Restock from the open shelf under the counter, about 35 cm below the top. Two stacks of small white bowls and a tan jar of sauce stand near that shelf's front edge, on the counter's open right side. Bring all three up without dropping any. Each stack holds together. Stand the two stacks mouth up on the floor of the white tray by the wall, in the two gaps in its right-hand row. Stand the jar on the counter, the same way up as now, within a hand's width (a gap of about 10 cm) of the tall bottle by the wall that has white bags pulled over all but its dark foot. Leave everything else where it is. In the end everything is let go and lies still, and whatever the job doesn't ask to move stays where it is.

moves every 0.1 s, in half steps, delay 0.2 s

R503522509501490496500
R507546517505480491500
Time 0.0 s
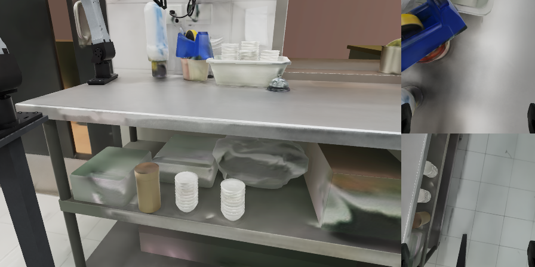C521 R470477370546589500499501400098 L469478522543590500500500400098

R515586534508460481500
R527600550511442470500
R541610558512430460500
R554608563515424452500
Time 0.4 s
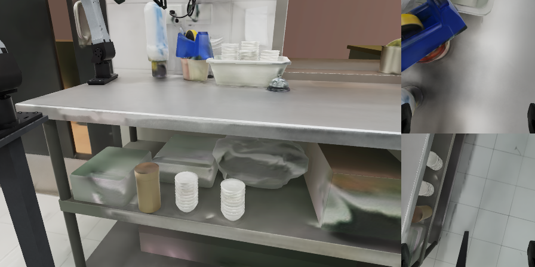C521 R469490373543590508509504400098 L469478522543590500500500400098

R560608564516420446500
R562606565518418443500
R562610563518420441500
R560618562518424441500
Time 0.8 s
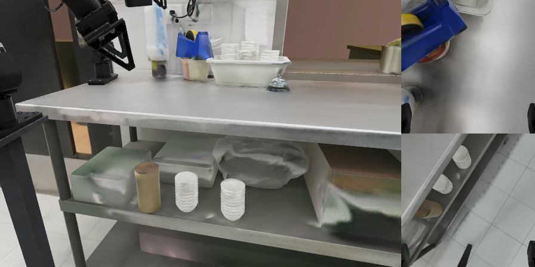C521 R470515382545583532541512410098 L469478522543590500500500400098

R554624556518434441500
R551624551520444441500
R549624544520458443500
R549624538520468443500
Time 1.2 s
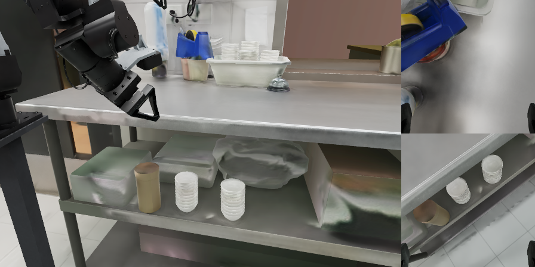C521 R474542391542572556570514430098 L469478522543590500500500400098

R545624531521478446500
R544624526521486446500
R546624529522486448500
R551620532522486450500
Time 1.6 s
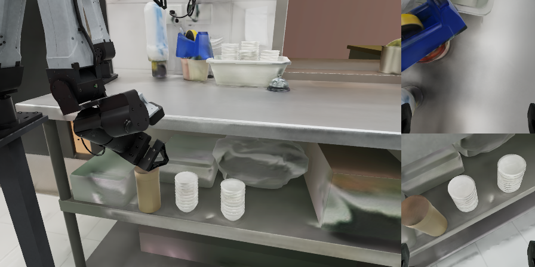C521 R475570397542560568579513440098 L469478522543590500500500400098

R558612549520474454500
R550608568520464462500
R536600588516450474500
R518596600514440488500
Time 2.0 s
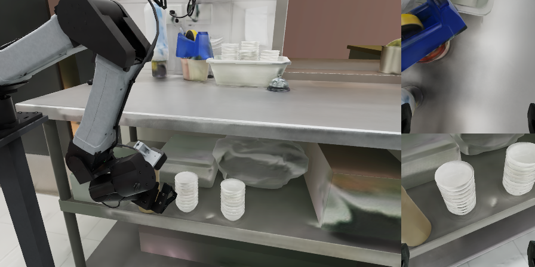C521 R479597402545548576584506447098 L469478522543590500500500400098

R496574587511446497500
R477558568510458507500
R457534539510474514500
R447522522511486518500
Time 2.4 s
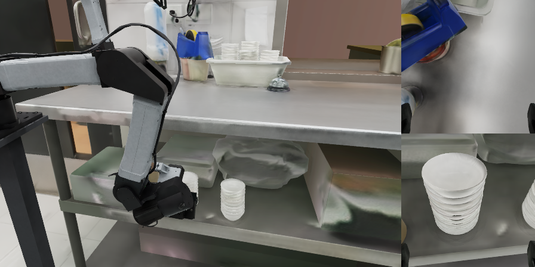C521 R490612415529541586595493471098 L469478522543590500500500400098

R457510512510492514500
R468504509510494509500
R472502508510494509500
R472502508510494509500
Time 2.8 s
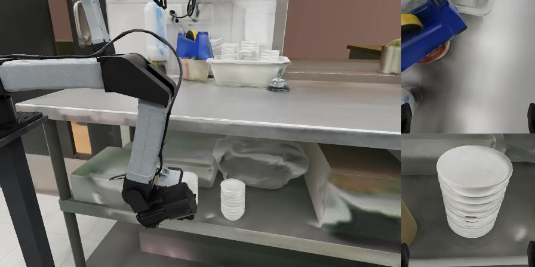C521 R487615418522541588597496477098 L469478522543590500500500400098

R477502508508496507500
R486502504505498504500
R495500503
hold
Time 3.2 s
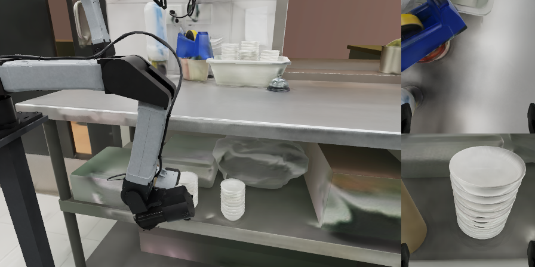C521 R484615419519539590598500479098 L469478522543590500500500400098

hold
hold
hold
R515514511502504501500
